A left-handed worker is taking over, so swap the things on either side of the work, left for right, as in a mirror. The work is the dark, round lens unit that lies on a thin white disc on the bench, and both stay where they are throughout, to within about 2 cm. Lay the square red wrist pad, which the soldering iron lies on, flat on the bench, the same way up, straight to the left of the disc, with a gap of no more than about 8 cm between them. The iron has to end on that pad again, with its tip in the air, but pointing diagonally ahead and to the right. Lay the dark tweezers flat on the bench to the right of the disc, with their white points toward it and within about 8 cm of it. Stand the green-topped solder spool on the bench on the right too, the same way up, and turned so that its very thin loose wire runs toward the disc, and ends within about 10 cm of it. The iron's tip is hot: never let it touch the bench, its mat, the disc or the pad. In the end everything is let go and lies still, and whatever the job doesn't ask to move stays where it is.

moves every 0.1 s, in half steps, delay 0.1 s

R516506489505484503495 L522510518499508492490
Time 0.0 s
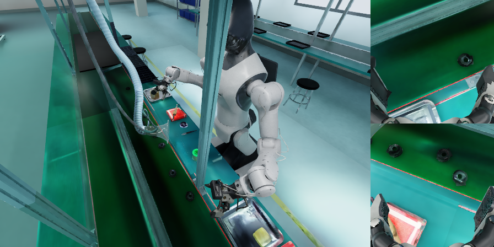C544 R436703533448557437423500563121e544687569 L517696324419558492490500600121e610685392

R532512476509468506495 L543520535498516486490
R538516473511464504492e503466548 L554524539497518482484e581468487
R538516473511464504495e502448567 L556524539496518480489e591458484
R543522478513462506492 L558528542494518479484
R545522478513462506495 L557528545494518481489
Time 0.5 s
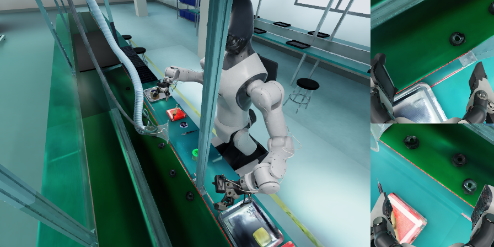C544 R443704527463559428409490540112e544679579 L528701333426567501504502600100e625678390

R547526477517462503492 L556524543497518482484e570452491
R546524475517462503494 L554522541497518482489e572440485
R544522476515460503492e455408553 L558528542496520478484
R544520474513460504495e448416540 L557528545496520480489
R544524476515460503492 L550522542497518482484
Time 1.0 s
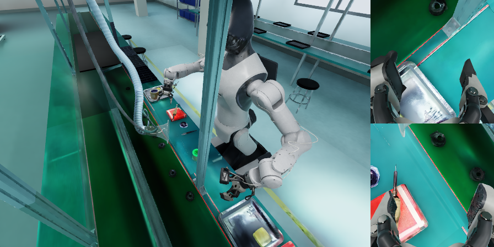C544 R453708520484564425402482506101e537657595 L542707344439578511521504598075e639668389

R544522476513462506494 L547520544497518484489e544450496
R542518474513462506492 L541518545496520487484e544446494
R544516472513462504495e446450506 L541522547495520485489
R544516472511462506492 L529518550496520489484
R544516474511460506494 L521516549496520491489e522464496
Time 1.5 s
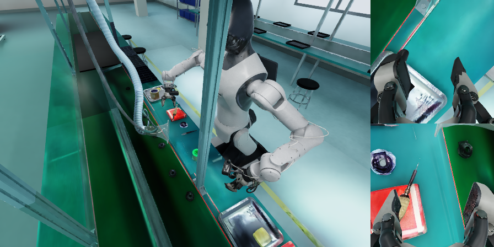C544 R463712513504572431407478471090e525645598 L552712356451586517538503592051e648659390

R542514472511462504492e438452493 L513514550497518492488e523458490
R540514472511462506495e433448488 L514514554497520492493
R544518474513460506492 L504512558499520494492
R544516472513460506494 L496508558499520496495e505472485
R544514472511460506492 L490506559498520498493e504466477
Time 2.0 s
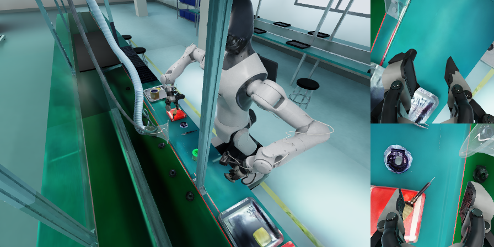C544 R472716506521579443424477440079e510635595 L554715369459589522553503585034e651654389

R544514472511460506494 L489508561498520500495
R542516474511460506492 L479506563500522502493
R544516474511460506495 L471502562498522502495e485474460
R544516474511460506492 L467500563499520504493e481462451
R542516474511460506494 L471502566499522504495
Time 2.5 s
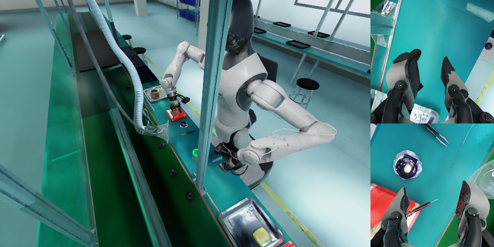C544 R481719500532585458447479418069e496627588 L549716382462588527566505575025e650649383

R542516474513460506492 L471502564499522504493
R542514474512460508495e432454415 L467500565499522504500e457468443
R542514472511460506492e436452406 L465500563499522504493e447458434
R539514479514460508494 L471502562499524504500
R538514475512460508492 L469500563499522504494
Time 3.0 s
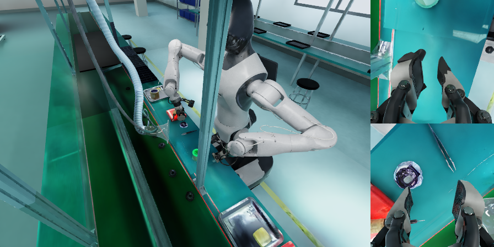C544 R492723492537591481483487402056e479617567 L540717400464587534579509560013e640642370

R544514474511460506495e459466387 L467498563499520504500
R528510485507476503500e474466415 L476496537499512504500e472524493
R519508491507478505494 L478496535501510506500e475524496
R520508488507476507494 L478500536499512504500
R523508484507476505500 L477498541501512504500
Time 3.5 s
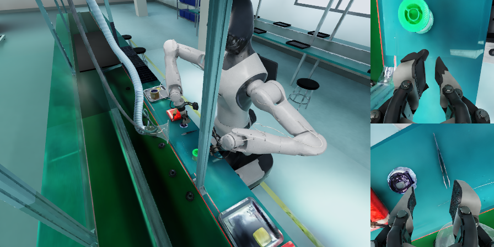C544 R499725487535593498509494401047e471611547 L534717412467586538586512549008e631649367

R517506491504486501500e496476436 L484496523501508504500
R511506492504488501495e501472437 L489498516498506502492e480504491
R505506495507486505495 L489500516498506500492e478502490
R509504492505488503500 L489500516498506502500
R509504492502490502500 L490500514500506502500
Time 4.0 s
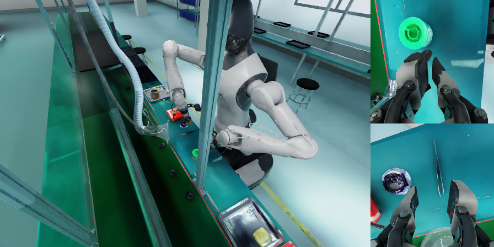C544 R503727484533594506521498402042e470608534 L531717418468586539589514543000e627654367

R507504495502492502500e505482459 L494500513
R507504495502492502500e508478456 L492500512500504500500
R504502497503492504500 L494500511e484496489
R505502495502494502500 L494500511500504502500e483490487
R503502495502494502500 L495502507
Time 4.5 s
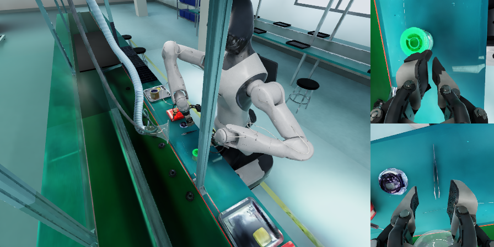C544 R505727482531594510529501404041e471605525 L529717422468585541591515540000e623657367

Re504490479
Re505490485
hold
hold
hold
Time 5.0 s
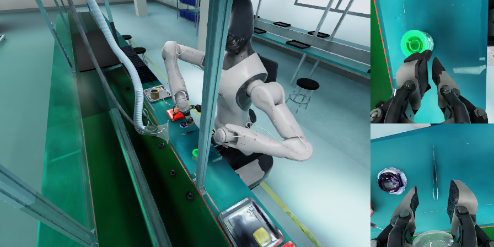C544 R506728482530595512531502405041e472605521 L528717423468585541591515539000e622657366

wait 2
R496528499497498505495
R491556496496496509495
R494570501498496511492
R496572499498496511494
R500566502499496506500
R503560504
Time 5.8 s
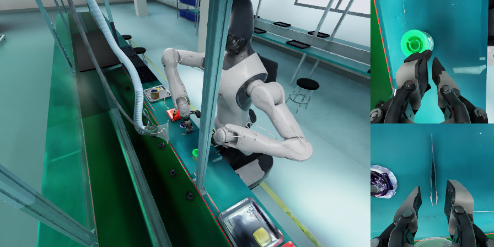C544 R503741481522597509533501406032e470614516 L528717423468585541591515539000e622657366

R502542502
R502528502e505512473
R502514500498498502474e506500477
R499506504500498502474
R500500502500500500486
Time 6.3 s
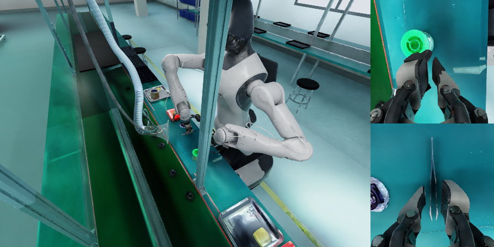C544 R503749481521597509534501406021e471619511 L528717423468585541591515539000e622657366

hold
hold
hold
R500476500
R500452500
R496438503
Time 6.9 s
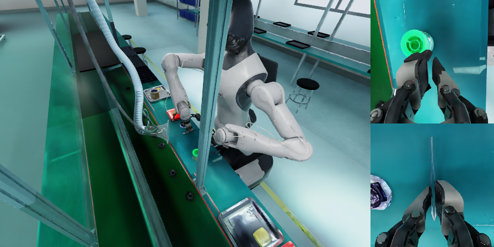C544 R503746481521597509534501406005e471616513 L528717423468585541591515539000e622657366

R493434507
R490430514
R488426514
R492456510
R494486501
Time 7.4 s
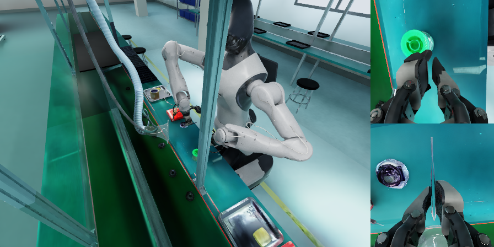C544 R502730484521597509534501406005e473603520 L528717423468585541591515539000e622657367

hold
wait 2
R487500527 L490498524498508502500
R473500554 L482498546497518505500
R465498565502500500500 L475496562497520507500
R467498563 L474498560497520505500
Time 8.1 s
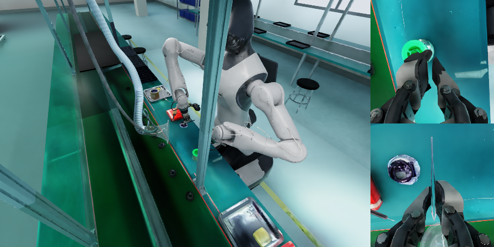C544 R499729489521597509535501406005e473600525 L527717427470586542593517533000e619661368

R464498561 L475496562497520505500e438526503
R467498563 L472496560497520507500e435516498
R467500563500500500500 L476498557495522507500
R467500563e509490551 L476498559497520505500
R465498563e511490549 L474498560497520505500
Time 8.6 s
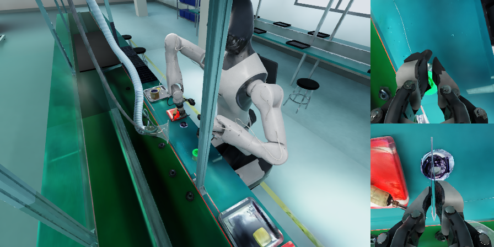C544 R490729507521597510537501407005e475596536 L520717443474586543597523513000e602670371

R464498559 L474498560497520507500e428502505
R462500562500500502500 L476498559497520507500e423492500
R462500562 L477500555495522505500
R463500564 L476498557495522505500
R463498564 L474498560497520505500
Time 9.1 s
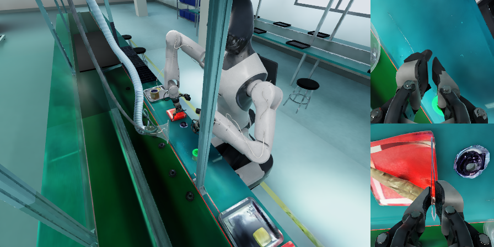C544 R481729522521597510538501407005e477593545 L514717458478587545596527494000e585672375

R463498564 L474498560497520505500e423484514
R463500564 L476500557495520505500e419474511
R461500564500500502500 L475500553493520507500
R463500564 L476498557497520507500
R463500564 L478498559497520505500e430476529
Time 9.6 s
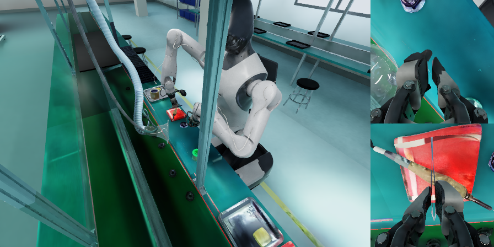C544 R473729538521597510538501407005e480592551 L508717473482588545592532475000e567671382

R463500566500500500500 L476498559497520505500e426466528
R463500566e507508529 L475498555495522505500
R463500566e507510527 L475500555495520505500
R464502561 L476500557497520505500
R462504562500500502500 L476500559497520505500e436458540
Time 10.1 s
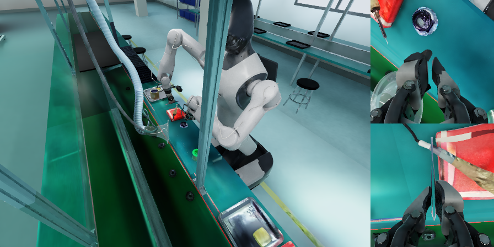C544 R464729554521597509539500408005e481594556 L503717488487588545584534457000e551666391

R466514559 L476498557495518505500e434446540
R469524554502498500500 L473500552493520507500
R472538548 L475500555495520507500
R473546541 L476500557495520505500e455456555
R477554539 L476498557497520505500e451442558
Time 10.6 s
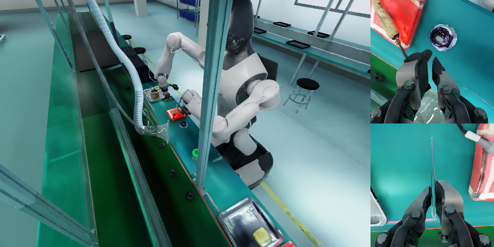C544 R456733566520597510540501408005e479600560 L497717501490589543574536443000e540659403

R476558537 L471500552495520507500
R484558525 L473502552493520507500
R493554518 L476500557495520505500e470446572
R499538506 L486498533496510503500e478450545
R501524504 L491500506
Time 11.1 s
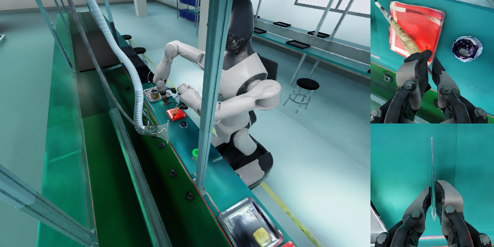C544 R451746573520597510540501408005e476614561 L492717517495590542560537429000e530646419

R500512500500500500525 L495502495
R500504500500500500525
R498502498500500502517
hold
hold
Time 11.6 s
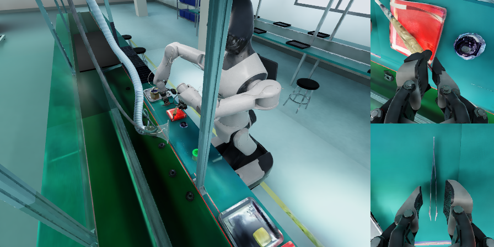C544 R451750574520597511540502408029e475616561 L490717517494591541560536428000e529643421

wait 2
R500480500
R500458500
R502446500500500500509 Le489462504
R504448497500500500509 Le487454504
R504458499500498500506 L497502492
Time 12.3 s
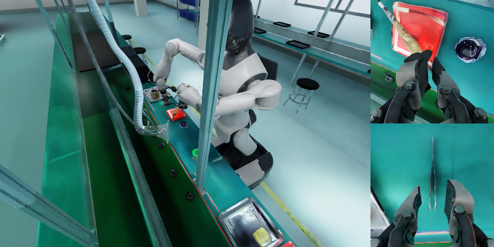C544 R452742573520597510540501408035e477610562 L491717518494591542560537429000e528640421

R504466499500498500513
R504472501500500500512
R504476499500500500508 Le491462508
R504480499 Le491458508
R504484499 L497500494
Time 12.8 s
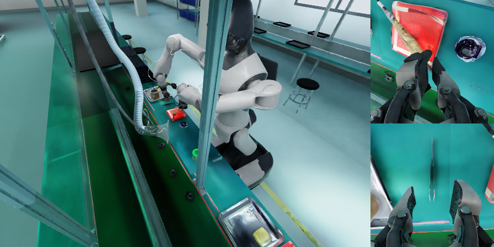C544 R453734573520597510540501409050e479603562 L491717518494591542560537429000e527636422

R504486501
R504486501
R502486500
R502488500 Le497478507
R502492500 Le497480505
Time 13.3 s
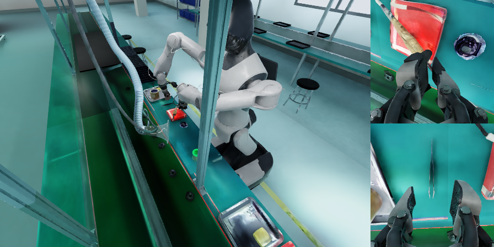C544 R454731574520597510540501409050e481600562 L491717517494591541560536429000e526634423

hold
hold
hold
hold
hold
hold
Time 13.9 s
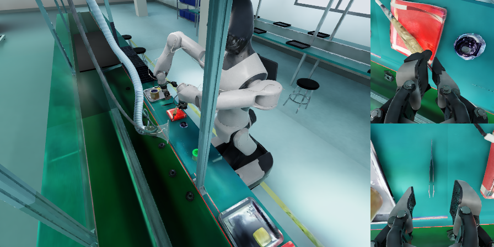C544 R454730574520597510540501409050e481599562 L491717517494591541560536428000e526632423

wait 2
R503500493500516498500
R508502488498532498500
R504502487498538498500
R506502487498538498500
R503502485498536498500
